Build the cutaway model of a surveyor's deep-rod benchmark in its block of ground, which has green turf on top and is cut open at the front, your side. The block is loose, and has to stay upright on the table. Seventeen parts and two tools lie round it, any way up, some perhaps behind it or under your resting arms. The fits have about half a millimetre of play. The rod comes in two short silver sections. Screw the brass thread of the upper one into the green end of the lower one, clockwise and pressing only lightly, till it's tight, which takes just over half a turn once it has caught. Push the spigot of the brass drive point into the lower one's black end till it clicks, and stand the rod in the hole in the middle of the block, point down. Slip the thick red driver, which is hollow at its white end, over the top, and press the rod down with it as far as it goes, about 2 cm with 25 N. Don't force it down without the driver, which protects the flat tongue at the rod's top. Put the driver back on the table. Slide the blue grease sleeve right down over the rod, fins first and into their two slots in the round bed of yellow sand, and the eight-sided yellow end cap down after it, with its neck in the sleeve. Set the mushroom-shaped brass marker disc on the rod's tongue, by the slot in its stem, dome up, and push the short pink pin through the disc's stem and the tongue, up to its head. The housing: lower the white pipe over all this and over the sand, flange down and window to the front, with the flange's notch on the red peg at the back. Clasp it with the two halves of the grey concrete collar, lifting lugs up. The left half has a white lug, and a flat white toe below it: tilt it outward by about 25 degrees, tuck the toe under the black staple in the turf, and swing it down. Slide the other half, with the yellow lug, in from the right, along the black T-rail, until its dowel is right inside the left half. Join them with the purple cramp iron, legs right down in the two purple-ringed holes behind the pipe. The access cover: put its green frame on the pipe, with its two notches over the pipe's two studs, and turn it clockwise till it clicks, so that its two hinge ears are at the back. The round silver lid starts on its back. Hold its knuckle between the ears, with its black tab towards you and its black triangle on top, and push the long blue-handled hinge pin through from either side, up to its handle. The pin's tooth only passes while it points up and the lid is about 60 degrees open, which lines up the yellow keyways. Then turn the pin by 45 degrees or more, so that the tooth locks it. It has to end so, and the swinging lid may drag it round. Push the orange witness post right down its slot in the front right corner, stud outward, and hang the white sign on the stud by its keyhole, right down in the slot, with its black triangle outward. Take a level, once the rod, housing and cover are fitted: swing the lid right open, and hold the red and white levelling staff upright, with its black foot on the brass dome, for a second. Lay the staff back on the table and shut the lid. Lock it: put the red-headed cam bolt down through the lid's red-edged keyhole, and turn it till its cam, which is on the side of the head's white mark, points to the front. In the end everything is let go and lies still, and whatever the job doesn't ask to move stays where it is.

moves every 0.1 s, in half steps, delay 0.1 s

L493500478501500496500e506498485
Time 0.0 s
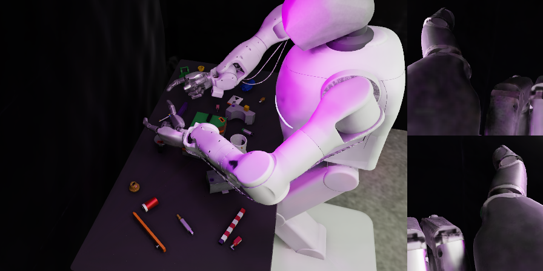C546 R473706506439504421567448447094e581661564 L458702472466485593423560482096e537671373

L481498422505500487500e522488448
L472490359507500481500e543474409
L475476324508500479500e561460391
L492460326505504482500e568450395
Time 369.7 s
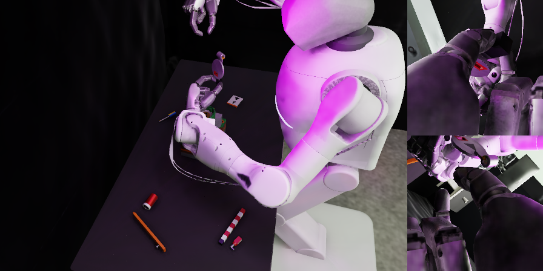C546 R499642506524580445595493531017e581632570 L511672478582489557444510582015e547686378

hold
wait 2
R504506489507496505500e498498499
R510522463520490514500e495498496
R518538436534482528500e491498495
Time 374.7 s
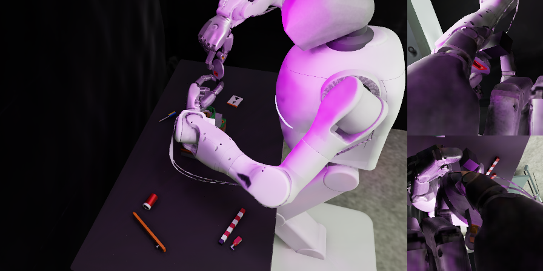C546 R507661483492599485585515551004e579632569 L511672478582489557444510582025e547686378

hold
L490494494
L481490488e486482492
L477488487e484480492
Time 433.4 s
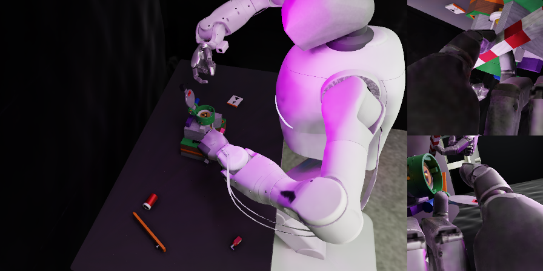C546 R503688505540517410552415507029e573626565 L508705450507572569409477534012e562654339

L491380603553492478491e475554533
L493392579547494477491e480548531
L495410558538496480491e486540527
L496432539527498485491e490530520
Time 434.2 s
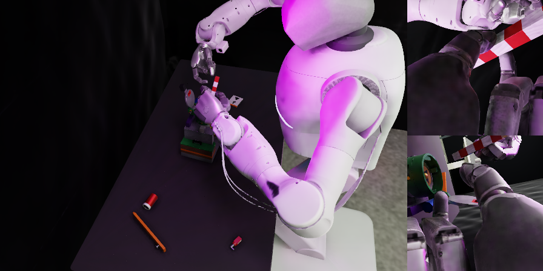C546 R503688505540517410552415507029e573626565 L506677470514535593403485520012e557667348

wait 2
L494494510513498494491e501522513
L478486530538492478491e510572542
L460488532555486468491e524604565
L462498515545484472491e531584554
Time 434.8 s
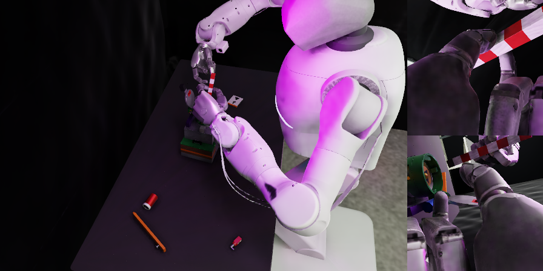C546 R503688505540517410552415507029e573626565 L503675474512516598401492513012e558674352

L483502504520492486491e517536524
hold
hold
hold
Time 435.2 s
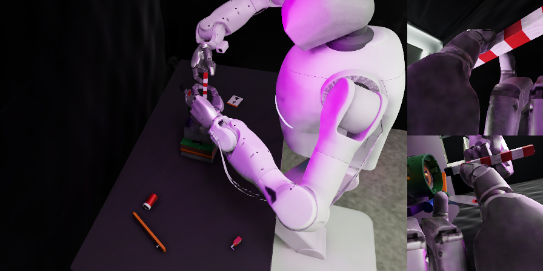C546 R503688505540517410552415507029e573626565 L499676475507501600400500507012e561683358

hold
L500508500
L500514500499500497491
L502516501
L500516500
L499514502
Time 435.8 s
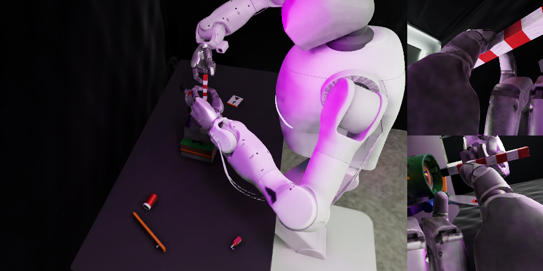C546 R503688505540517410552415507029e573626565 L499678475507501600400501507012e562684358

L501512503501498498491
L502512501
L500510500
L500508500
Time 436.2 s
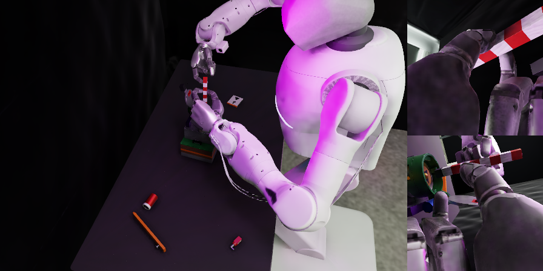C546 R503688505540517410552415507029e573626565 L499680475506501600400502506012e562685359

L502508501
L502510501
L500510500498500499491
L500506500
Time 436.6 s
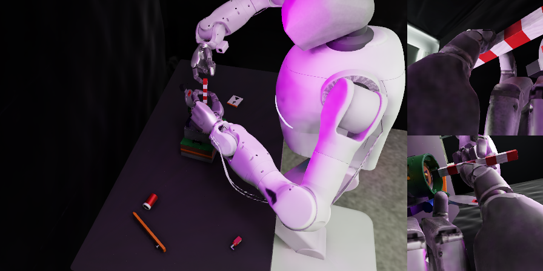C546 R503688505540517410552415507029e573626565 L499682475506501600400502506012e562685359

L500506500
L500510500
L500510500
L502508501
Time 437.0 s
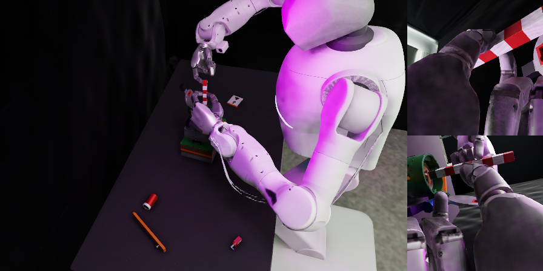C546 R503688505540517410552415507029e573626565 L499684475506501600400502506012e563685359

L502508501
L502508501
L502504501
hold
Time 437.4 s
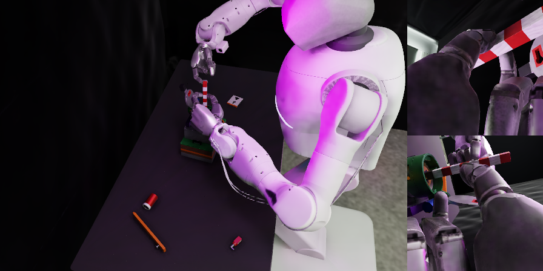C546 R503688505540517410552415507029e573626565 L499685475506501600400502506012e563686359

hold
hold
hold
hold
hold
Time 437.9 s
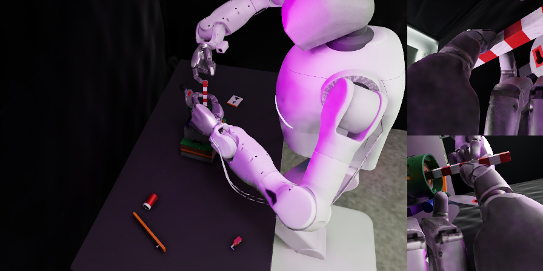C546 R503688505540517410552415507029e573626565 L499685475506501600400502506012e563686359

hold
hold
hold
hold
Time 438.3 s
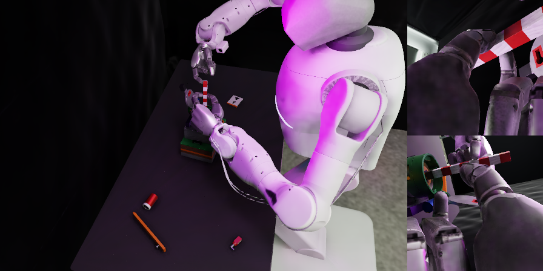C546 R503688505540517410552415507029e573626565 L499685475506501600400502506012e563686359

hold
hold
hold
hold
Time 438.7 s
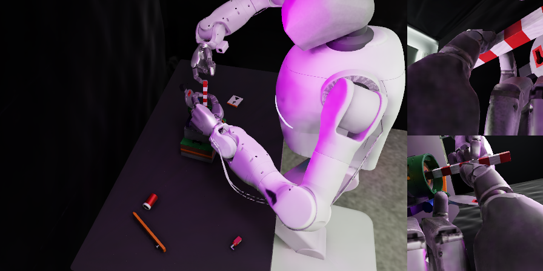C546 R503688505540517410552415507029e573626565 L499685475506501600400502506012e563686359

hold
L500488500
L500476500
L498470499
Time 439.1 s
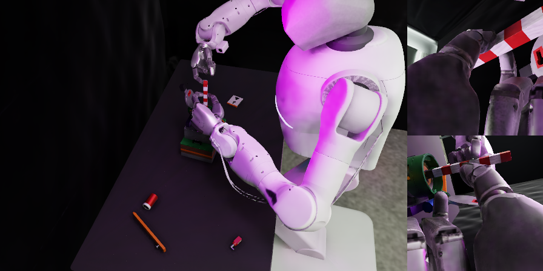C546 R503688505540517410552415507029e573626565 L499684475507502600400503507012e563685359

L498470499
L500468500
L500468500
L498470499
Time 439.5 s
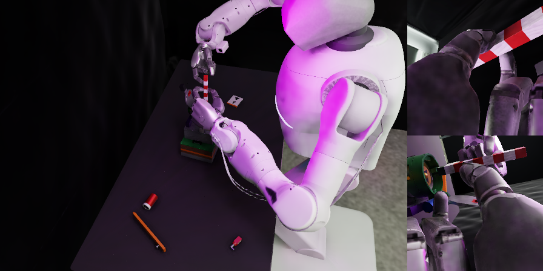C546 R503688505540517410552415507029e573626565 L500678475507502600400502507012e562684358

L498470499
L498468499
L498468499
L501468498
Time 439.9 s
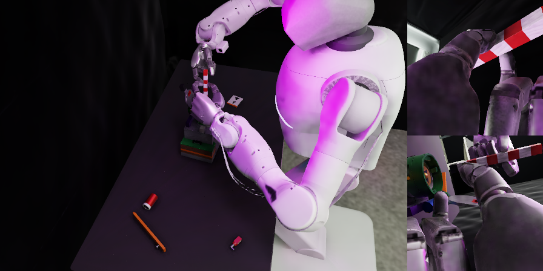C546 R503688505540517410552415507029e573626565 L499672475506502600400502506012e561682357

L501468498
L498468499
L498468499
L498474499
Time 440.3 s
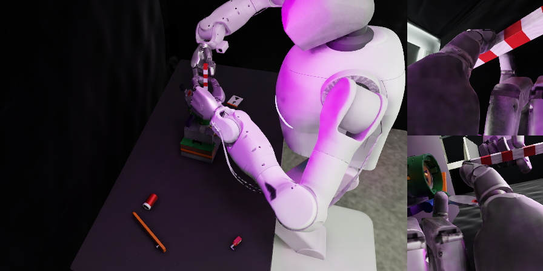C546 R503688505540517410552415507029e573626565 L499665475506502600400502506012e559681357

L500474500
L500470500
L498468499
L500468500
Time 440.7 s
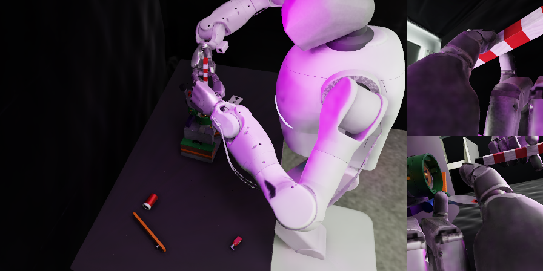C546 R503688505540517410552415507029e573626565 L499660475506502600400503506012e558680356

L501468498
L501472498
L500484500
L500492500
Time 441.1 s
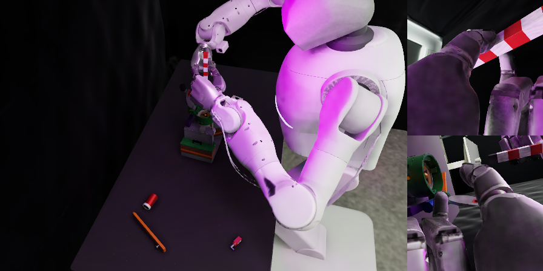C546 R503688505540517410552415507029e573626565 L499656475506502600400502506012e557679356

L498496499
hold
L500496500
L500496500
hold
L498508495496498500491e503498497
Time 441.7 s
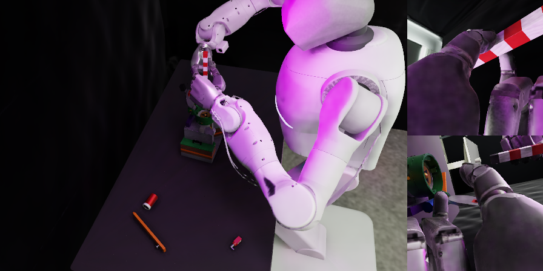C546 R503688505540517410552415507029e573626565 L499655475506502600400502506012e557678356

L489538483485494501491e513498488
L477582464471492504491e526496478
L470620444457490505491e538490467
L469652420445488503491e545484461
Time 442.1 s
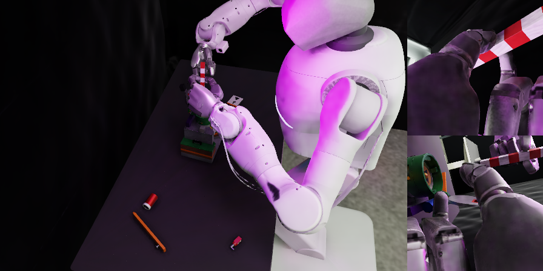C546 R503688505540517410552415507029e573626565 L496667470502517598400501502012e561678353

L474676394434488500491e551478457
L483688370425490501491e551470457
L493690345419492499491e546462458
L505680324416494496491e541456460
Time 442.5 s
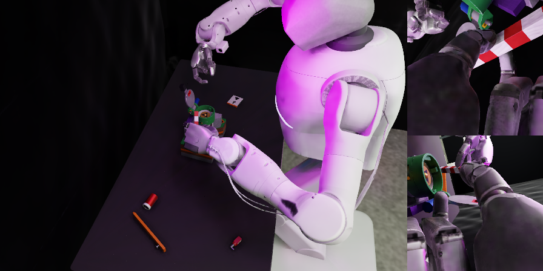C546 R503688505540517410552415507029e573626565 L491705445494564577400498494012e571672344

L516656313416496496491e532452465
L519628315419500495491e524452471
L521596326427502494491e515456478
L518566351440502494491e511462483
